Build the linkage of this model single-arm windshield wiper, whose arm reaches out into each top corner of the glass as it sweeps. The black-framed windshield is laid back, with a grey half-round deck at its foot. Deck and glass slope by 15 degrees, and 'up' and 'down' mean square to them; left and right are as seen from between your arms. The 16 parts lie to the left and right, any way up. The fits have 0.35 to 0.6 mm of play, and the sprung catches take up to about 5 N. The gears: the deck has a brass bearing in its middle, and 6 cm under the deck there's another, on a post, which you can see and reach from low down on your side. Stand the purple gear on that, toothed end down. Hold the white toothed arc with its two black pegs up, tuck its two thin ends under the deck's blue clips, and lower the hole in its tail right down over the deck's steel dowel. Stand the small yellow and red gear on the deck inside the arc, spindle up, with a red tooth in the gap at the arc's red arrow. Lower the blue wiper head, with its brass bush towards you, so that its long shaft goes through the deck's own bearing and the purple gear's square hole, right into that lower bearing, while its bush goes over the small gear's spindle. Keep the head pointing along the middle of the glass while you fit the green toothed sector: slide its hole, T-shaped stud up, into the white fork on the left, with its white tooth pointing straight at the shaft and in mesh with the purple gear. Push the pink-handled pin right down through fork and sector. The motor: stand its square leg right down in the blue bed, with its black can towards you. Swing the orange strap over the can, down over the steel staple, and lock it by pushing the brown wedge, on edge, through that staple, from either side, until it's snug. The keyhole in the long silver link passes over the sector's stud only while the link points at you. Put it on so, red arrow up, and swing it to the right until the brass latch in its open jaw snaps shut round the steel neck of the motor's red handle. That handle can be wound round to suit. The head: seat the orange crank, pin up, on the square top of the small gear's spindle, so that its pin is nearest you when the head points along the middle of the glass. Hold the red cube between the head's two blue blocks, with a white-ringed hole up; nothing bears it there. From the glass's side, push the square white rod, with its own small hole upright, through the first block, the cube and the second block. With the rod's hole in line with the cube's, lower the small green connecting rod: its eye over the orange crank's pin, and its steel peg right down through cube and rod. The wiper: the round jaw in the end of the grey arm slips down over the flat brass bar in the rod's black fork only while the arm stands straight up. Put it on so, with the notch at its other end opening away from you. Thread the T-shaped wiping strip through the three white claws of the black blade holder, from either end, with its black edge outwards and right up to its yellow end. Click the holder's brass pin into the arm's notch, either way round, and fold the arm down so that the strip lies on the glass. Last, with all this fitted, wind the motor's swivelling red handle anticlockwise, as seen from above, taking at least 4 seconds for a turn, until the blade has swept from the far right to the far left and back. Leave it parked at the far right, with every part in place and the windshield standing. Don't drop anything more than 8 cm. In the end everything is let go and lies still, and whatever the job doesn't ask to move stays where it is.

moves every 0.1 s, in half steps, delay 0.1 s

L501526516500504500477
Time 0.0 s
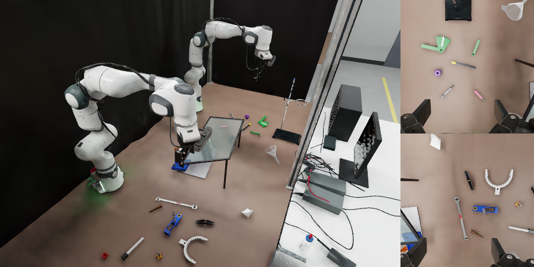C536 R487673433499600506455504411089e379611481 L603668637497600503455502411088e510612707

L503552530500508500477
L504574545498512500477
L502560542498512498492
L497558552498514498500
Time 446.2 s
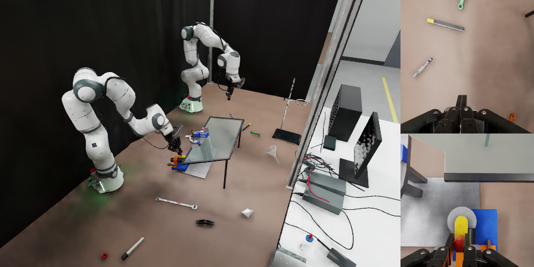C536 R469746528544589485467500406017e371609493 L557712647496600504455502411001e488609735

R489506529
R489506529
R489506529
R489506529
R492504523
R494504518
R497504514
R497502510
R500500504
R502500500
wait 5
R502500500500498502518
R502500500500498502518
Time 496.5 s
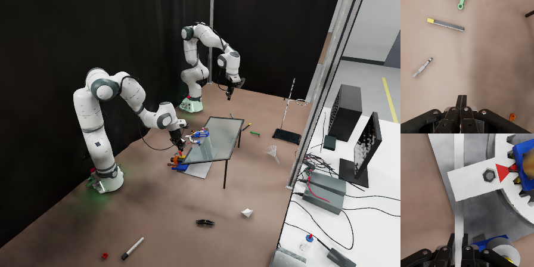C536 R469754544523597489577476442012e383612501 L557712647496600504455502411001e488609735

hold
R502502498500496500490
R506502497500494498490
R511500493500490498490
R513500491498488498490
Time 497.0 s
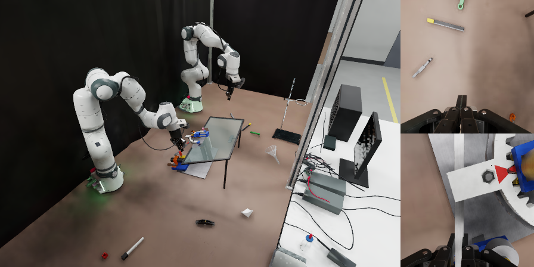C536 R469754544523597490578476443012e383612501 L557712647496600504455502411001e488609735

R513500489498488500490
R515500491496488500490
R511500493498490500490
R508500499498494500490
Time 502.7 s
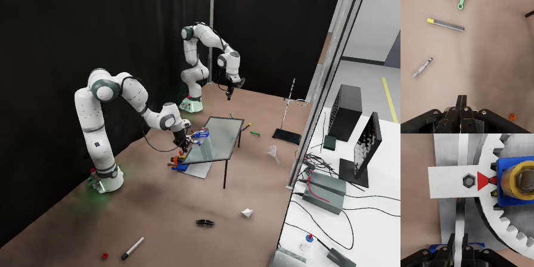C536 R476752540524597490589474464013e385613500 L557712647496600504455502411001e488609735

R517496494
R512498495500498500490
R508500499502502498490
R502500500502506498490
R498502502504510498490
R493502505504512498490
R489504507504514498490
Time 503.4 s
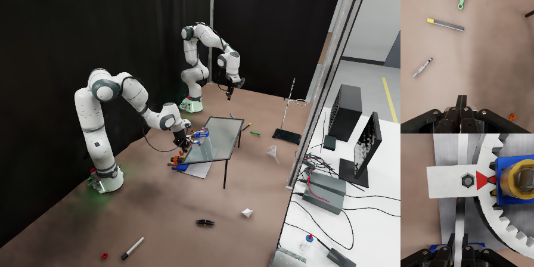C536 R476752540524597490589474462013e385613501 L557712647496600504455502411001e488609735

R485506509504514498490
R481506510504516498490
R477508512504516498490
R473508514504516498490
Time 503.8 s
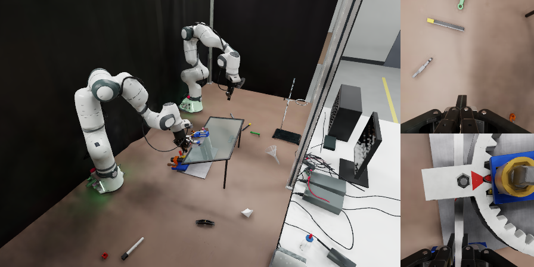C536 R476752540524597490587474458012e385613501 L557712647496600504455502411001e488609735

R473508514504514498490
R473508514504510498490
R473508514502508498490
R473508514502508498490
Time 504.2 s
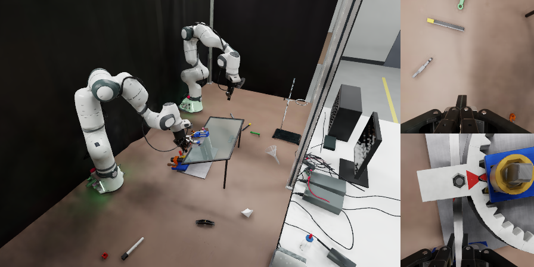C536 R476752540524597490585474455013e385613501 L557712647496600504455502411001e488609735

R473508514502506498490
R473508514504506500490
R473508514504506500490
R473508514504506500490
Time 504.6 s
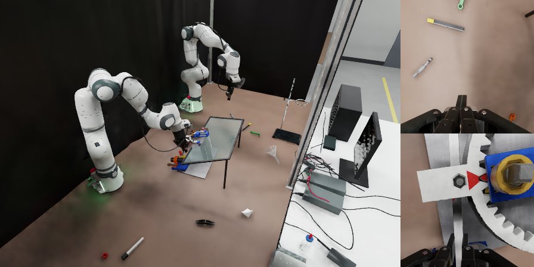C536 R476752540524596489585473454013e385613501 L557712647496600504455502411001e488609735

R477508512504504500490
R479506508502500500490
R483506506502498502490
R488504505500494502490
R492502503500492502490
R496502500500490502490
R496502500500490502490
R496502500500492502490
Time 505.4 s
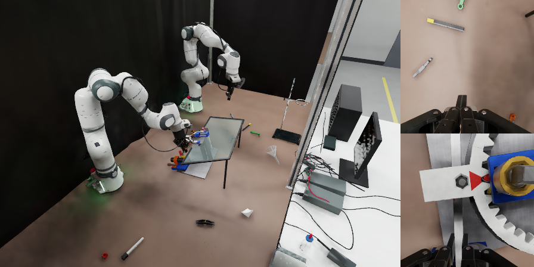C536 R476752540525596489586473457013e385613501 L557712647496600504455502411001e488609735

R496502500
R496502500
R496502500
R496502500
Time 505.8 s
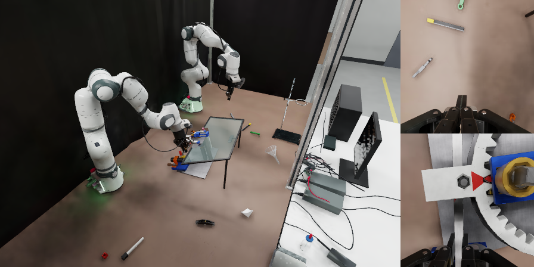C536 R476752540525596489587473458012e385613501 L557712647496600504455502411001e488609735

R496502500
R496502502
R496502502
R496502502
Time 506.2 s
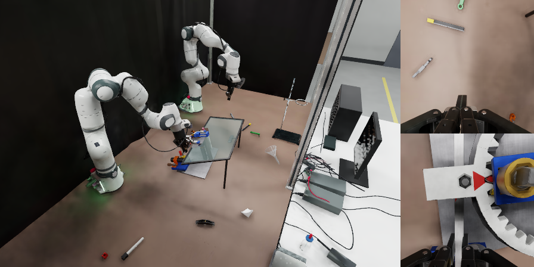C536 R476753540524596490587474459012e385613501 L557712647496600504455502411001e488609735

R496502502
R496502502
R496500502
R496500502
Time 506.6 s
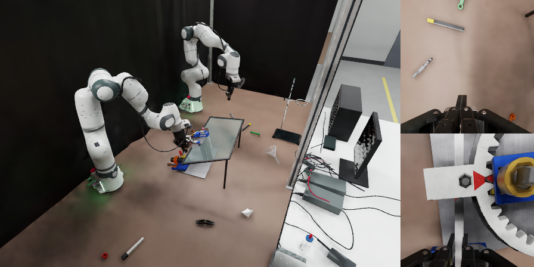C536 R476753540524597490588474459012e385613501 L557712647496600504455502411001e488609735

R496500502
R496500502
R496500502
R496500502
R496500502
R496500502
R496500502500500500526
R496500502500500500526
R492486501500500500526
R492468501500502500517
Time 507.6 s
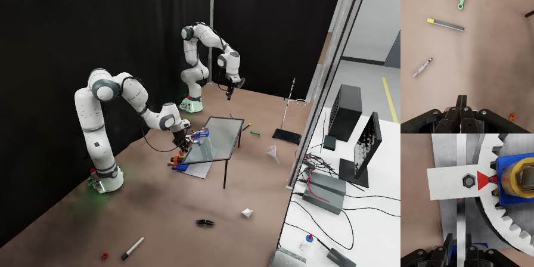C536 R475753541524597490588475460028e385613500 L557712647496600504455502411001e488609735

R494436499500502498505
R492408495
R495416491
R495436489
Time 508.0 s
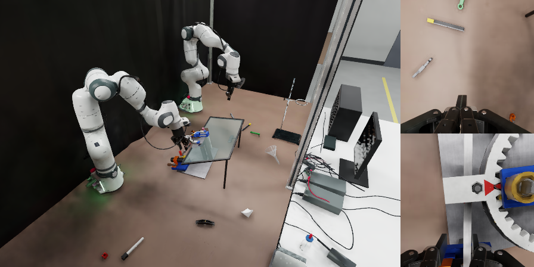C536 R473748543523597491588476459038e382612499 L557712647496600504455502411001e488609735

R497462488
R499480486
R503488488
R505486490
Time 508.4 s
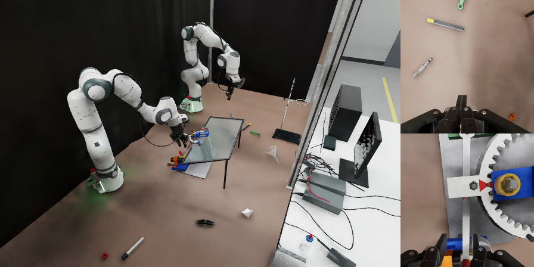C536 R472744542524597491588475459038e377610497 L557712647496600504455502411001e488609735

R507486491
R509486493
R509488495
R506492499
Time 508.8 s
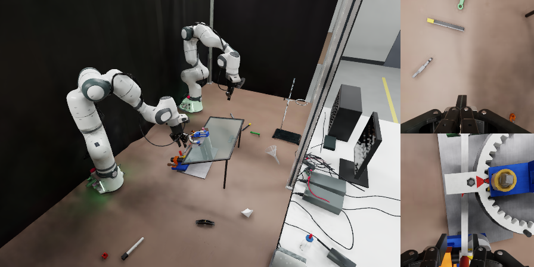C536 R472742541524597491588474459038e376610496 L557712647496600504455502411001e488609735

R504498502
hold
R502502502
R502504500
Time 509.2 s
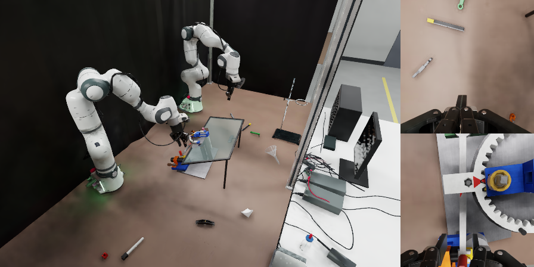C536 R472741541524597490587474459038e375610496 L557712647496600504455502411001e488609735

R502504500
R502504500
R502504500
R502504500
R502504500
R502504500
R502504500
R502504500
R502504500
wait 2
R504500500
hold
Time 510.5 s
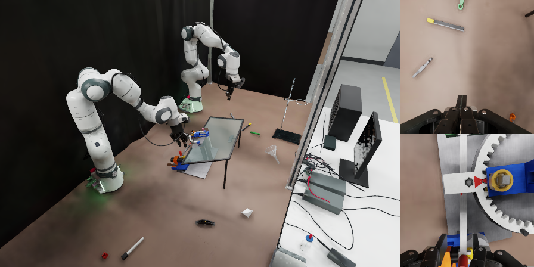C536 R472742541524597490588474459038e376610496 L557712647496600504455502411001e488609735

hold
hold
hold
R508474483502506500500 L477512492502504504536
R513450467502512500500 L451524483503506508536
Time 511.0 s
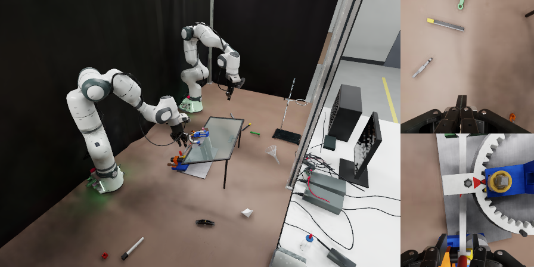C536 R473742541524597490587474459038e376610496 L557712647496600504455502411001e488609735

R516426453504516502500 L428536475505508512536
R510430459504514502500 L432536476505508512523
R504420458504512502500 L426540477507508513510
R500418456506514503500 L422542477507506513500
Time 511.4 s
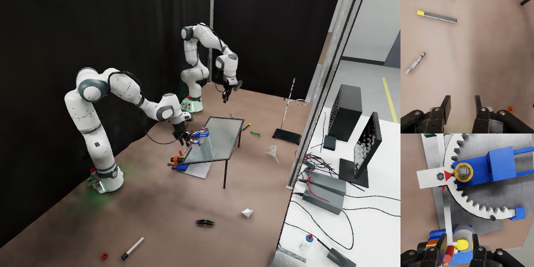C536 R477735536523597489584474452038e373610494 L550715644493600505451501413037e488609734

R500412452506514503500 L414544476507506515500
R498428460506510503500 L427536481507504511500
R498430454506512503500 L427538481505502511500
R499432450506514503500 L424540479505500511500
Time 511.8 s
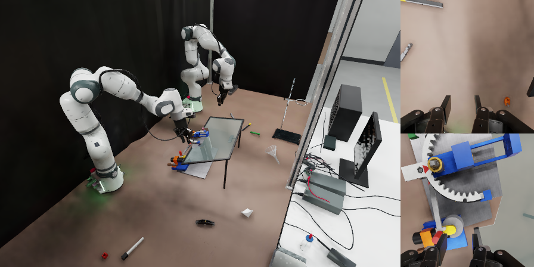C536 R480724529522597488580475446038e368609490 L540720642488599509447501415036e489609732

R503426442508518505500 L416544478505500511500
R500438454508514505500 L430538479505500509500
R501442446508514505500 L430542477505498507500
R500448440508516503500 L426544475503498506500
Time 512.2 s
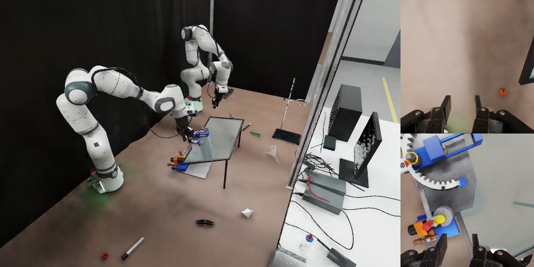C536 R482715521520597488575477438038e365609487 L530725640484598511444501417036e490608729

R498448430508520505500 L418550472503498508500
R495456443508516503500 L432544478503498506500
R494460439508516503500 L432546478506496505500
R492464435510518503500 L428548475504496504500
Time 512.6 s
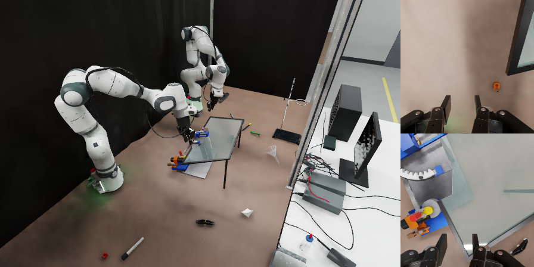C536 R484710511518598487569478431038e363609485 L520730637481597513442500418036e490608726

R491466423510520505500 L420554473504496504500
R490470439510516505500 L434546478504494504500
R488474435510516503500 L434550480504494502500
R486478432510518503500 L432554478502494500500
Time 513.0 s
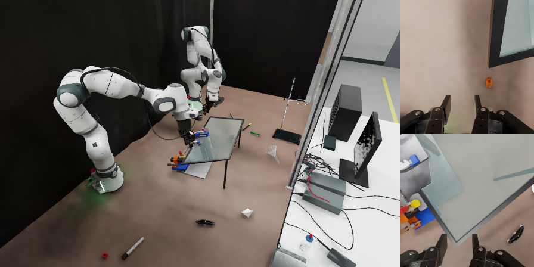C536 R486706499516598487561480423038e361609483 L511736633479597514441499419036e491608721

R483480422510520503500 L426560475502494500500
R481482440510516503500 L436552480502494500500
R478484438510518503500 L437558482502492500500
R476488436510518503500 L439562482502492500500
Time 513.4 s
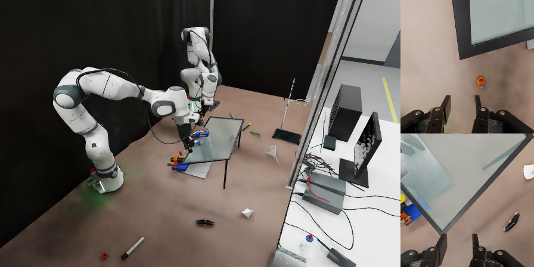C536 R485705487513598488553482417038e360609482 L503743630479597514441499419036e491608715

R473490425510520503500 L433570482502492500500
R475490443510516503500 L443560487502492500500
R471492441510518501500 L450560493504494500500
R467492441510518501500 L458562498502494500500
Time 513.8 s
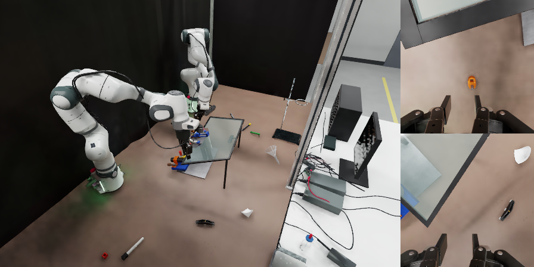C536 R484705475511599488544485412038e359609481 L496751628479597514441499419036e492609708

R464494430512520501500 L462564499502492500500
R467494447510516501500 L468554501502492500500
R463496446510516501500 L471554505502494500500
R459498444510516501500 L473554508502494500500
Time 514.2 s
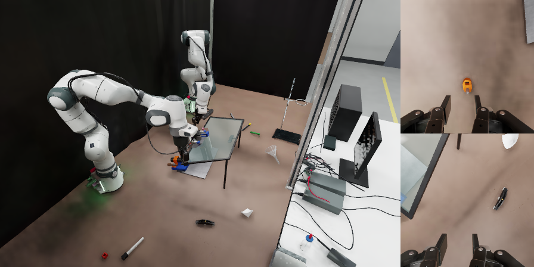C536 R481705463509599489535487407038e358610480 L492758627479597515441500419036e492610702

R454500435510520501500 L473556510502494500500
R458500450510516501500 L477548510
R454500450510516501500 L479536510
R500500500500500500500 L500500500500500500500
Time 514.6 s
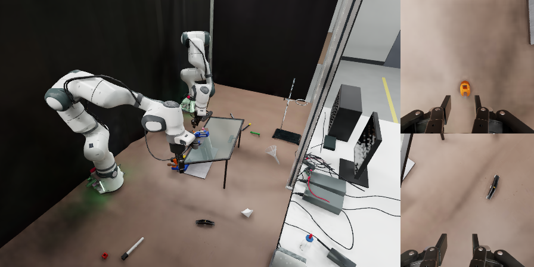C536 R477706451506599490526489404038e357610479 L491762627479597514442500418036e492611698

R500500500500500500500
R505498511
R503500506
R502500504
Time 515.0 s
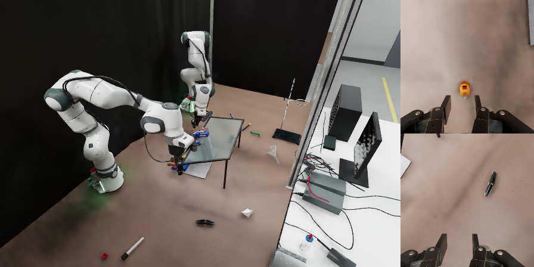C536 R476707450506599490524489404038e357610479 L491762627480597514443499418036e492611698

R502500504
R502500504 L487500509497500494526
R502498504 L476502516491500485526
R502498504 L478502516491500485526
R502498504 L478504524490498481513
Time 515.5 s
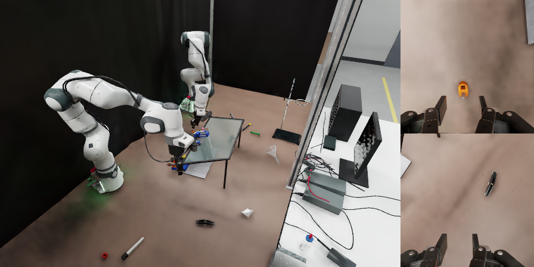C536 R476707450506599490524489404038e357610479 L490763626481597512442499419055e492611698

R502500504 L480502526488496479500
L483500527486494479500
L486496523490496483500
L490496521489496485500
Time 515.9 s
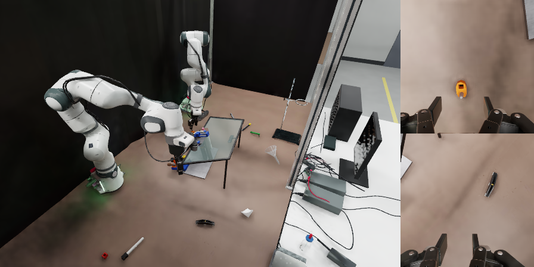C536 R476706450506599490525489404038e357610479 L487765628489599508442500419062e490611699

L492498517489496485500
L492502517489496485500
L490504519489496485500
L490504519489496487500
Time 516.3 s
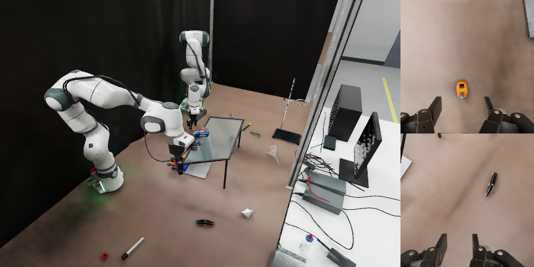C536 R476706450506599490525489404038e357610479 L486766629495600504442500419062e489611700

L491500515491496489500
L493496513495496493500
L495494512496496496500
L495492508496496496500
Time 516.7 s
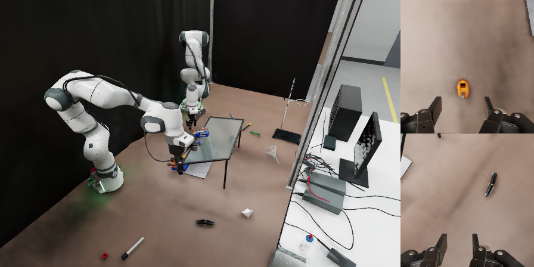C536 R476706450506599490525489404038e357610479 L485768630498600502442501418062e489611700

L495492508496496496500
L495492508496498496500
L495492508
L497492508
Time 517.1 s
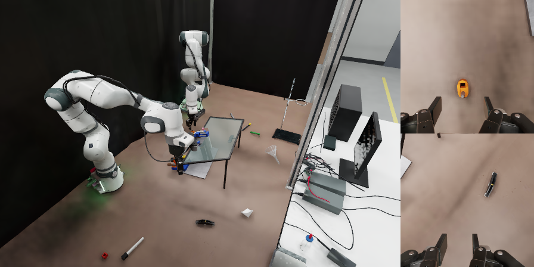C536 R476707450506599490525489404038e357610479 L485768630499600502443501418062e489610700

L501494506
L504494504
L504498500
hold
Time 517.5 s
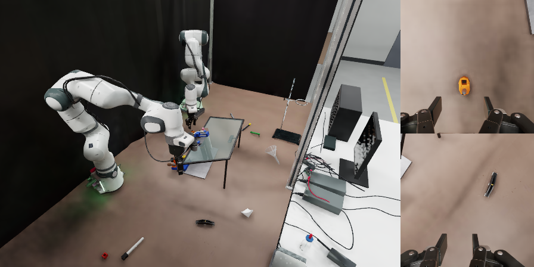C536 R476707450506599490525489404038e357610479 L484766631500600500443500418062e488610702

hold
L500504498
L500504498
L500504498
L500504498
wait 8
L500522496500496500500
L503536492500492500500
L503538492500492502500
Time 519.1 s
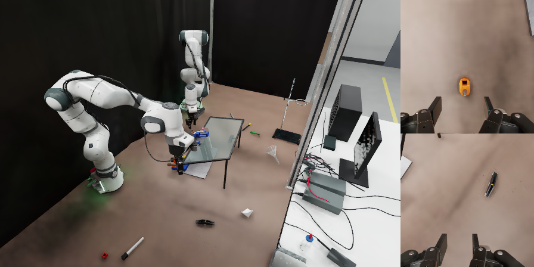C536 R476707450506599490525489404038e357610479 L485767631500600500444500417062e488610702

L503540494
L503536494
L503530492
L503526492
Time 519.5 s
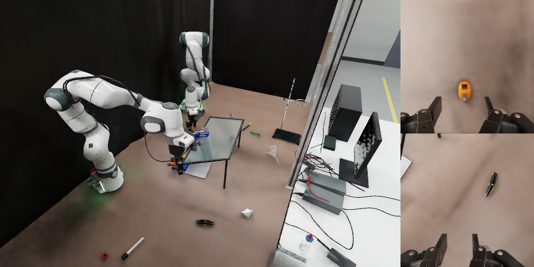C536 R476707450506599490525489404038e357610479 L485772631500600500446500416062e490612696

L503524492
L503524492
L503518492
L501518492
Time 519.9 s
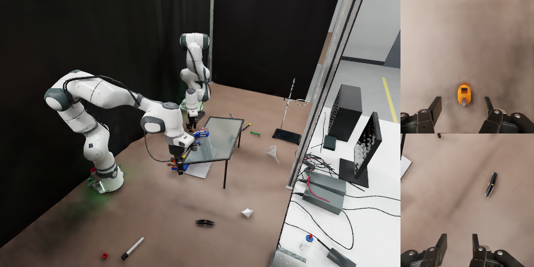C536 R476707450506599490525489404038e357610479 L485775631500600500446500416062e490613692

L501518492
L499516492
L499512494
L499508494
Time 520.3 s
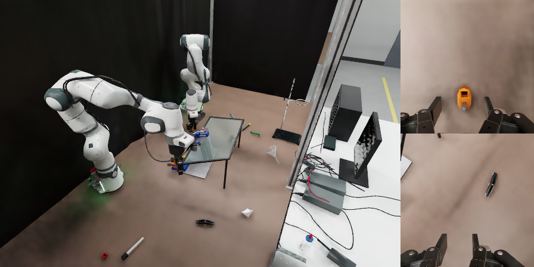C536 R476707450506599490525489404038e357610479 L485778631500600500446500416062e491614689

L499504494
L499502494
L499500494
L499500494
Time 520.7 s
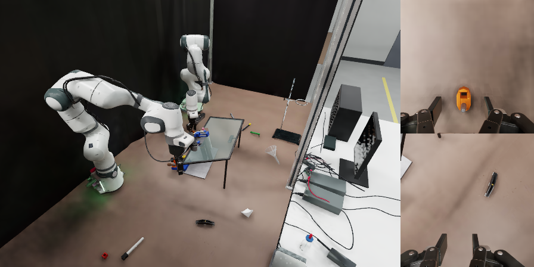C536 R476707450506599490525489404038e357610479 L485778631500600500446500416062e491615688

hold
hold
hold
hold
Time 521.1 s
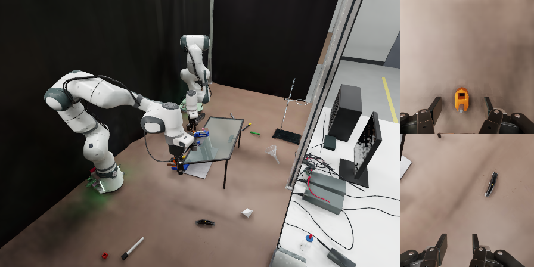C536 R476707450506599490525489404038e357610479 L485778630499600500446500416062e491615687

L500500502500500500460
L500500500500500500460
L500500500500500500460
L500500500500500500460
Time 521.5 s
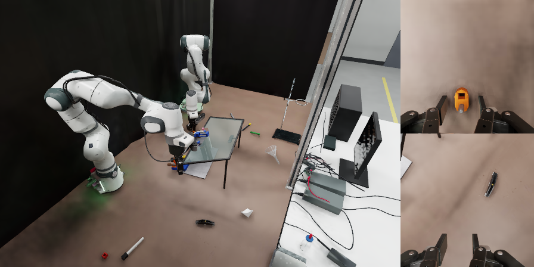C536 R476707450506599490525489404038e357610479 L485778630499600500446500416038e491615687

L500500500500500500470
L500500500500500500478
L500500500500500500481
L500500500500500500481
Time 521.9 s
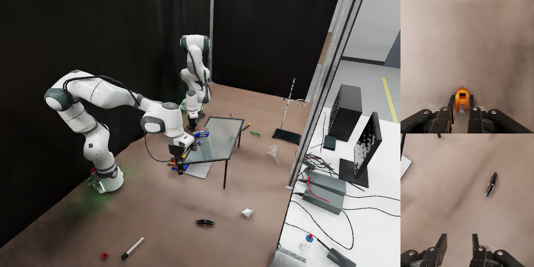C536 R476707450506599490525489404038e357610479 L485778630499600500446500416020e491615688

L500500500500500500481
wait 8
L500470500
L500440498
L496404482
L495372467500500498490
L495350447498502496490
L492344435496502496490
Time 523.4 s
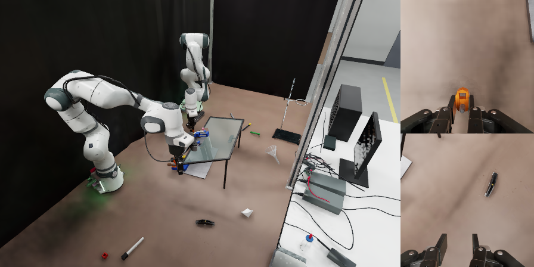C536 R476707450506599490525489404038e357610479 L484770625500600501447501415020e490612694

L489352425496500496490
L485366418497498494490
L484380410497496494490
L487388404499496492490
